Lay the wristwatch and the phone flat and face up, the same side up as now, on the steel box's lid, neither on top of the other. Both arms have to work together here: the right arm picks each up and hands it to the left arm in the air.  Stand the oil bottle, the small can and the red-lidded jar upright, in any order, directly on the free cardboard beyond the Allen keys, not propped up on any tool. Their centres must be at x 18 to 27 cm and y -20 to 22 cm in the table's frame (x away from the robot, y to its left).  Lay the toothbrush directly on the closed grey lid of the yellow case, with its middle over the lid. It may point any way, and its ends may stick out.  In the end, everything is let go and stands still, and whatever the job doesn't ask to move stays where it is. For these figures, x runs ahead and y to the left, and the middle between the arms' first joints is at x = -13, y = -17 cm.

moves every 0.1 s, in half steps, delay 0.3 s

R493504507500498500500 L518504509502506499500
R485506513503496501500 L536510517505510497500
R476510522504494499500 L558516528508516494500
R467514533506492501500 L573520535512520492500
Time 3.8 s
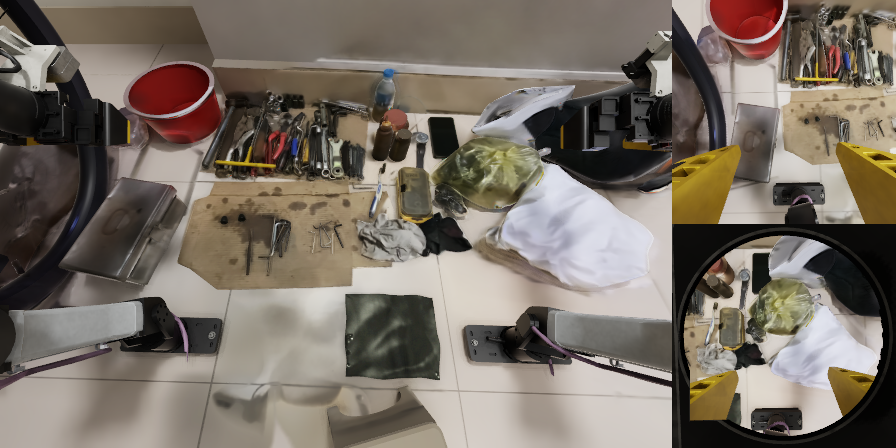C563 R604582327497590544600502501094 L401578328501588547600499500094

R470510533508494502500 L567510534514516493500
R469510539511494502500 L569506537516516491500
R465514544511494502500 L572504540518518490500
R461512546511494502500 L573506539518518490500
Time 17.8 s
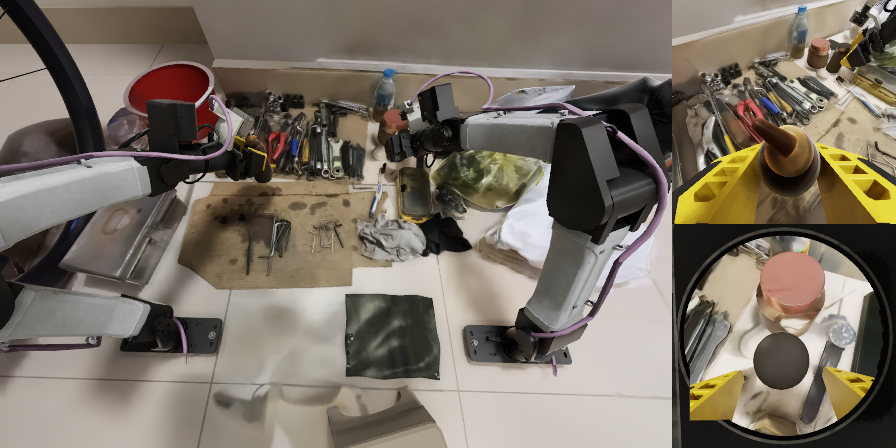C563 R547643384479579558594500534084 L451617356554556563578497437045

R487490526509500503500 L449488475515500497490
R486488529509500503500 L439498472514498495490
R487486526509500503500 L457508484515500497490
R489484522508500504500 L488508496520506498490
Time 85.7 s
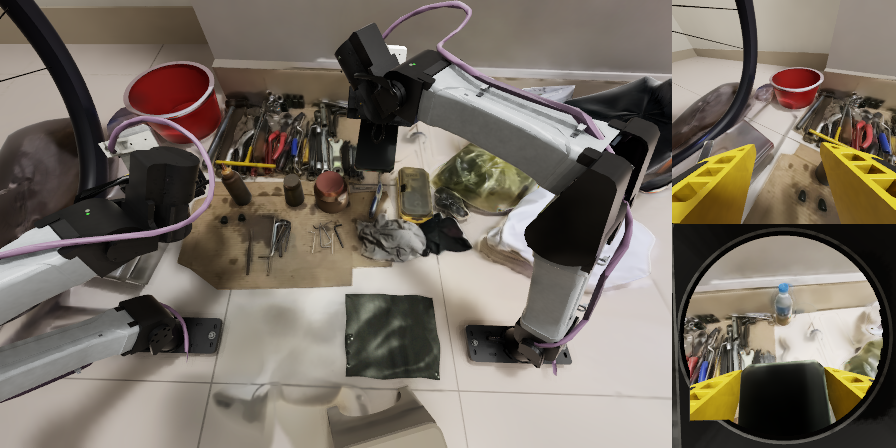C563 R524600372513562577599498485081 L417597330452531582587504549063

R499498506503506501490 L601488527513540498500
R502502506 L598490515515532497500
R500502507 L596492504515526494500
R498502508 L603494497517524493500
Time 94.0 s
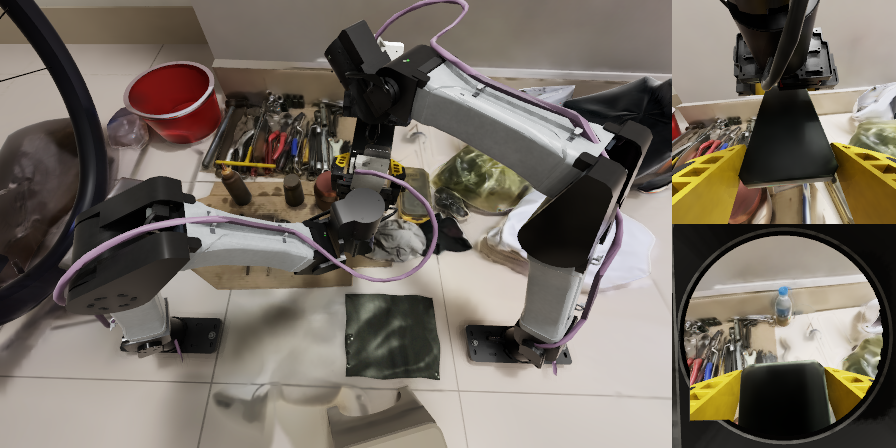C563 R522597370515561578598498483081 L515602339516503599599502484081

hold
hold
hold
R497498499501500502514
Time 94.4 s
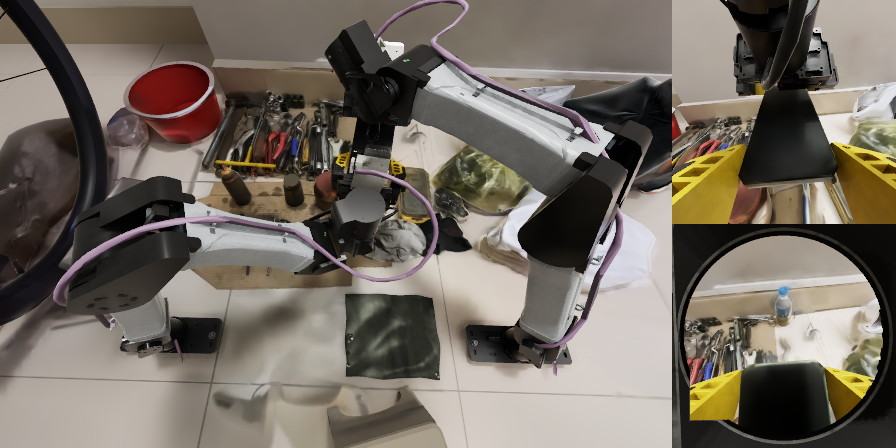C563 R522597370515561578598498483081 L515602339516503599599502484081

R497498499501500502514 L498498501
R497498499501500502513
L497492499
R507492500 L495492482502500492490
R508480502 L491500465503500491490
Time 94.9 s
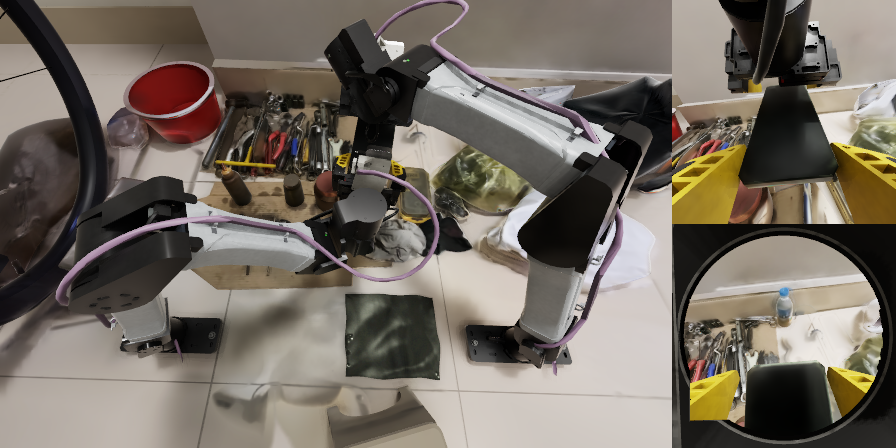C563 R521597370514560579598500482093 L515603339516504599599504484081

R511464502 L484510448503500491490
R514462503494498492500 L477516435502500492490
R523476501490498490500 L471514433503496491490
R532492500487500485500 L463506436503494486490
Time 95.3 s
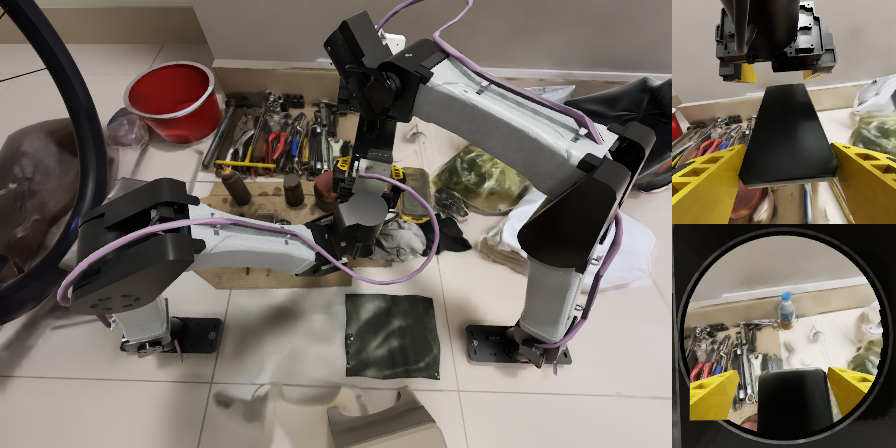C563 R520593371512558580598504482093 L516605337517504598598505483081

R539516493483498483500 L434486458500486483490
R546530493483498483500 L409470481497480482490
R543538492484498484500 L411456498499478481490
R547530487488498486500 L405450510498476480490
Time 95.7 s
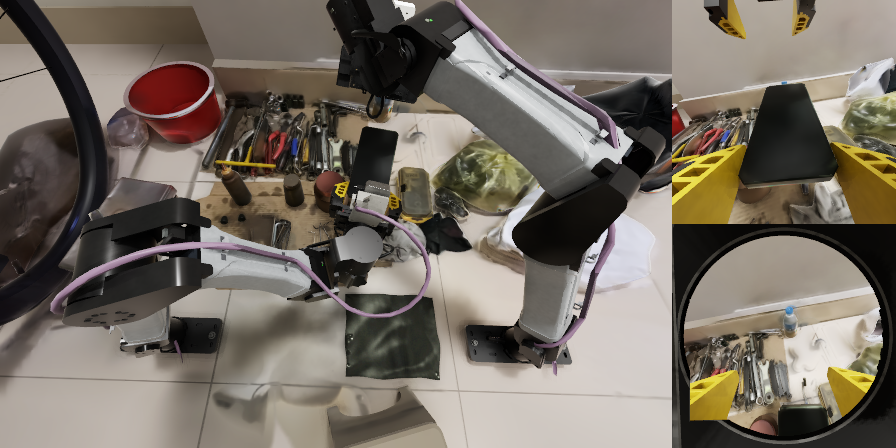C563 R520582371510556582598508483093 L514613326519506598598509480081

R549504486495498493500 L402462517495476486490
R542486488 L416480512495480493490
R544496479494500502500 L414482513494480495490
R546522471486500505500 L411484513494480495490
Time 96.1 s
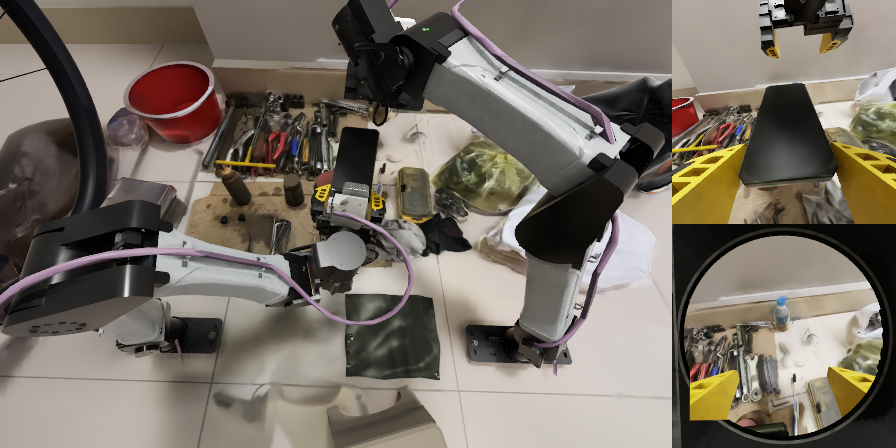C563 R524589370515561578598499482093 L504608324513506599599504486081

R533558460472502505500 L404486513493480497490
R520576455466504507500 L405482514494478495490
R506572457464504508500 L419486510495480496490
R506590449457504505500 L422490507495482496490
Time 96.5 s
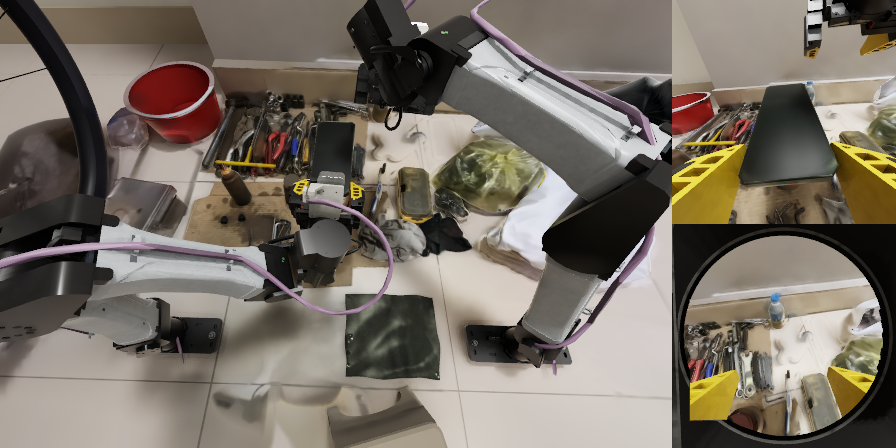C563 R529590367514563576598500482093 L493606327506509599600502494081

R506604445453504503500 L420494507494482499490
R504610446453504499500 L421494506494482499490
R502622443450504498500 L417490506494482499490
R499624440447504498500 L414490506494480499490
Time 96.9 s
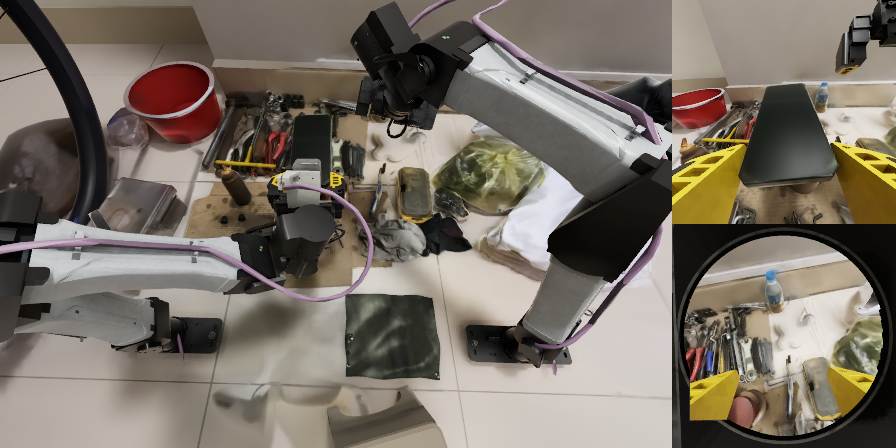C563 R529596363510573568598506480093 L484603329499512599600500501081

R503610442453504499500 L421494506496482501490
R503604442453502499500 L414494506494482499490
R502600440453502499500 L405494507493480500490
R506582449462502497500 L420496504494484499490
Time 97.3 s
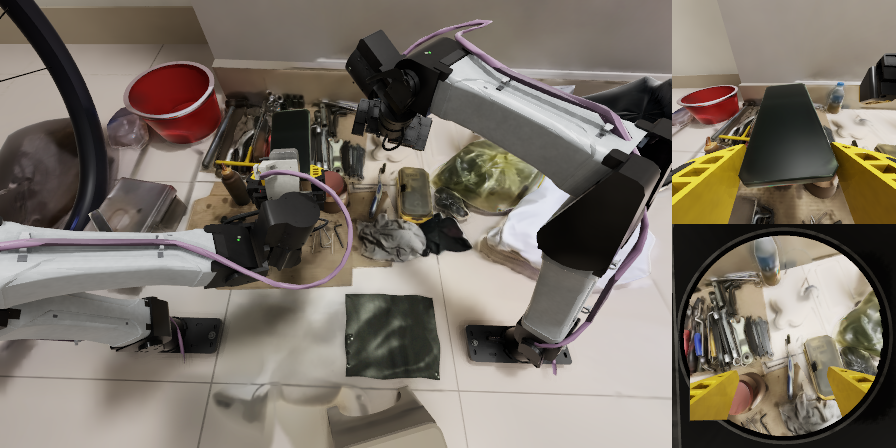C563 R527609357508584554597506476093 L474600331492515599600500508081

R509578453465502495500 L416492505494482499490
R511570453467502494500 L413496504493482500490
R512564458469500494500 L414498506492482503490
R514560461471500493500 L404494506493480500490
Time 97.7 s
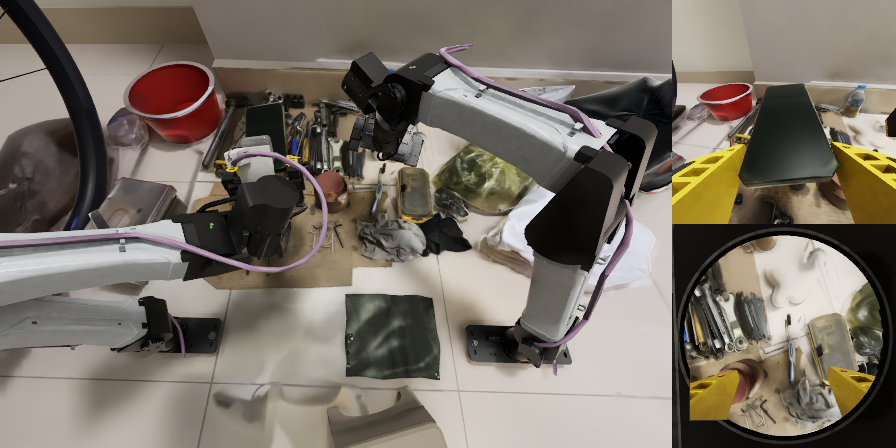C563 R525618352505591541596506474093 L464597333485518597599499516081

R517556461474500491500 L404494506491482501490
R518550466476500490500 L397492506491480501490
R520546469479498490500 L423498502494484502490
R521542471480498489500 L426502498494484502490
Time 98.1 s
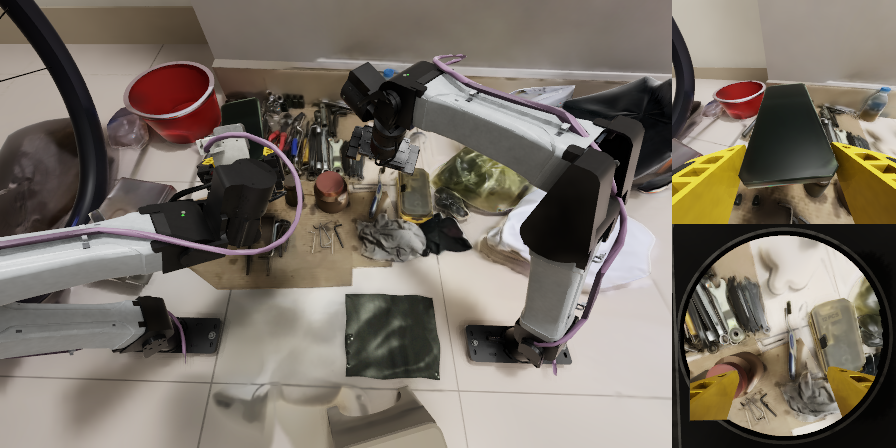C563 R524622350503594535596507473093 L452595336477521595597500523081

R522538472482498488500 L420506497493480500490
R522534475483498490500 L404504498493476500490
R522534475483498490500 L419500495497478499490
R522534475485498489500 L423508487497476499490
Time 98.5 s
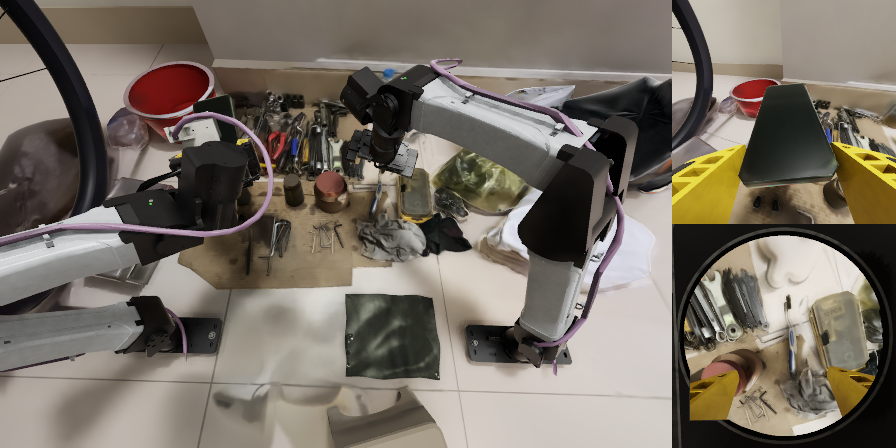C563 R523624349503595532596507472093 L440594338469525592595501531081

R520528479486498490500 L420518483497472499490
R515520487490500492500 L413526483497468499490
R510508493495500496500 L404536474499460498490
R505502497 L407544467502456499490
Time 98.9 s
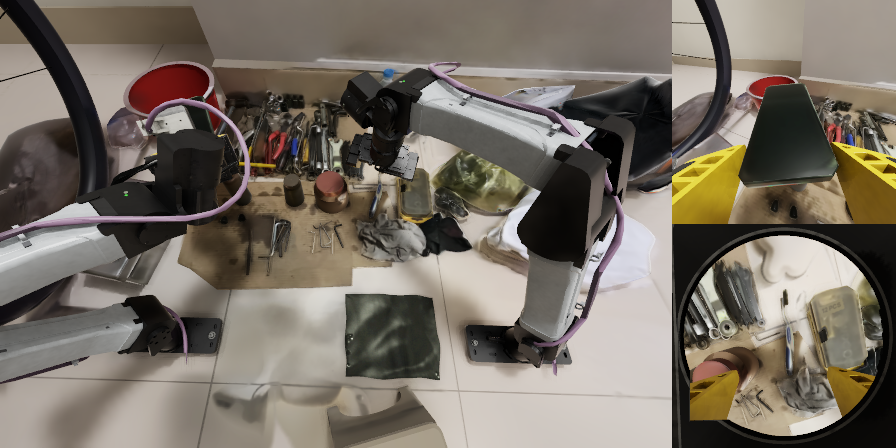C563 R524626347505596528596504472093 L429594338460528587591502541081

L421538467503460501490
R501496502 L416538463505454504490
R499494503 L415538462506452505490
R499496503 L423534463505458507490
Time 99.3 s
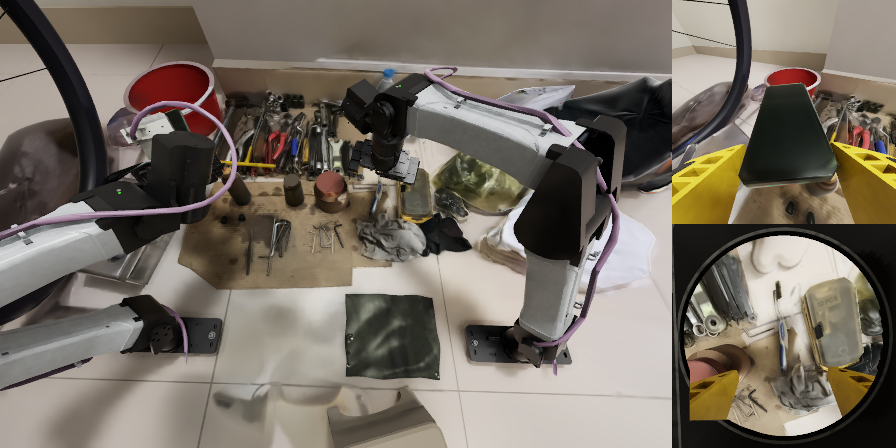C563 R526628345507597525596500472093 L418600337448532579584502555081

R499496503 L428530462506460508490
R499494503 L436522464506464508490
R499496503 L440520466507466510490
R499496503 L448514468505472511490
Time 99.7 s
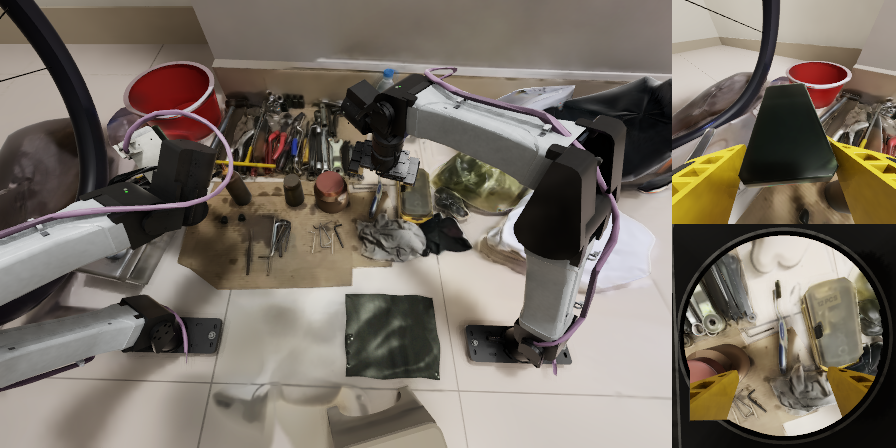C563 R526629345507597525596500473093 L409606334436533569574501568081

R499496503 L454512469504474512490
R499496503 L458508471504476512490
R499496503 L458506471502476513490
R499496503 L458504471502478513490
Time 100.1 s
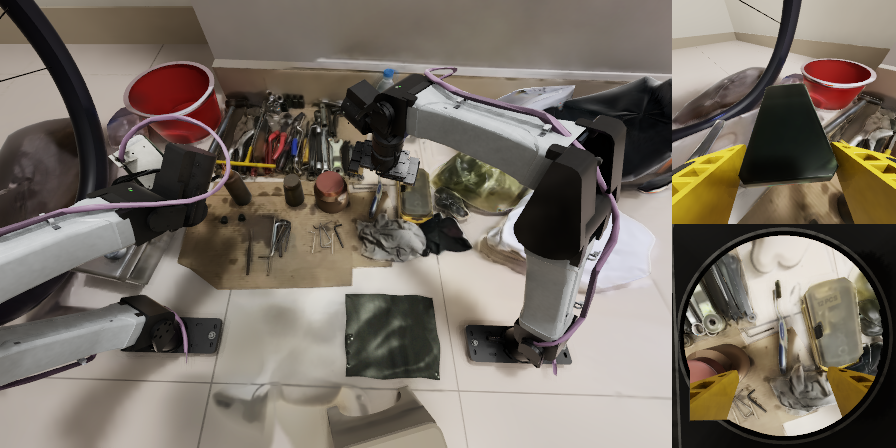C563 R526629345507597525596500473093 L404610332430534562566500575081

R499496503 L461500471503480515490
R499496503 L461502471503480515490
R499496503 L462504470503480515490
R498496501 L465502473503480515490
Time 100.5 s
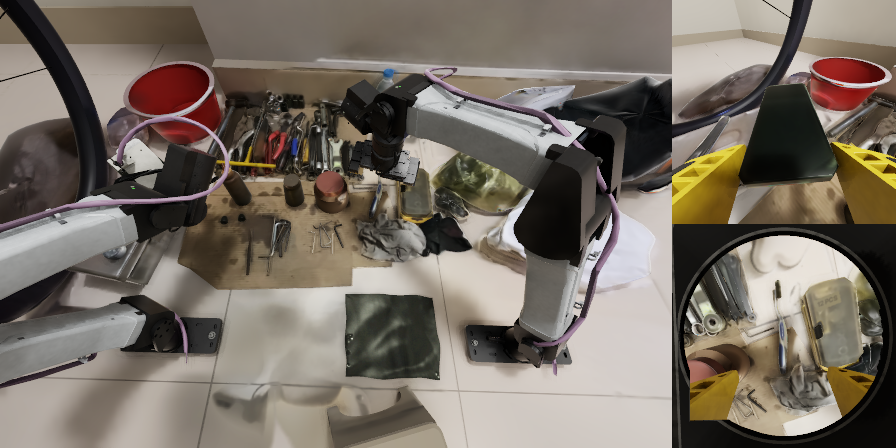C563 R526629345507597525596500473093 L401611332427535558562499579081

R498496501 L470498474503482515490
R499496503 L473494475503484515490
R499496503 L476492475503486515490
R499496503 L476490475501488516490
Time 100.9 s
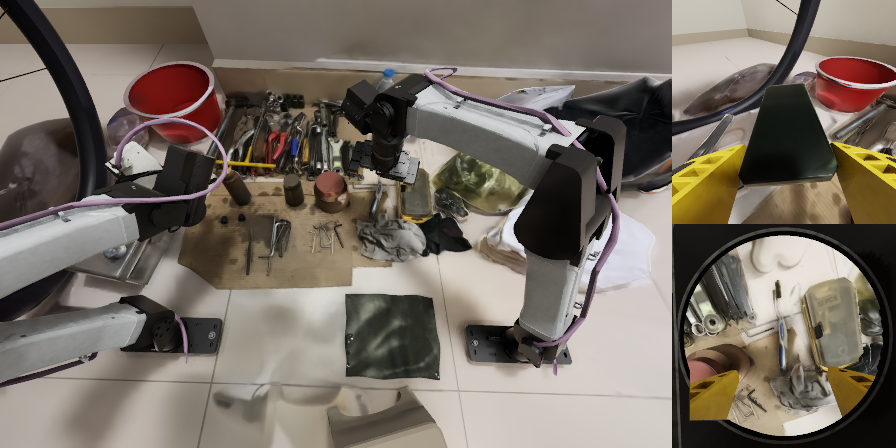C563 R526629345507597525596500473093 L399613331424535556559499581081

R498496501 L476490475501488516490
L477490477500488514490
R498496501 L480490482501490512490
L488488489503494508490
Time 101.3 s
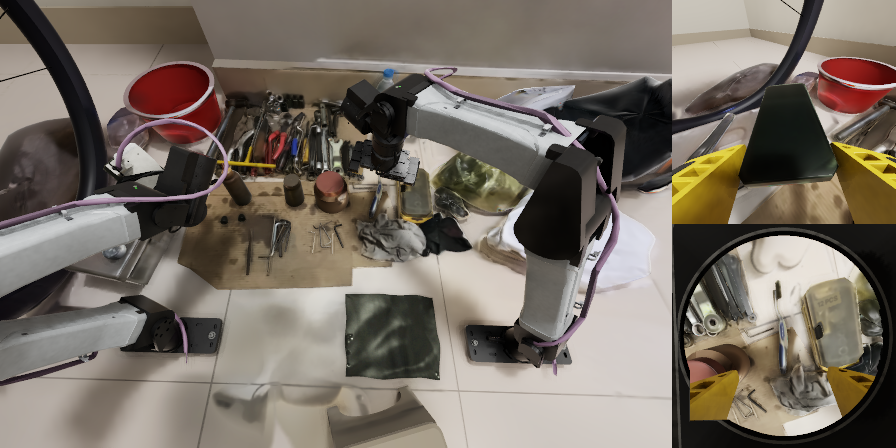C563 R526629345507597525596500473093 L398613330423534554558499582081

L494492495502496506490
L498494497
hold
hold
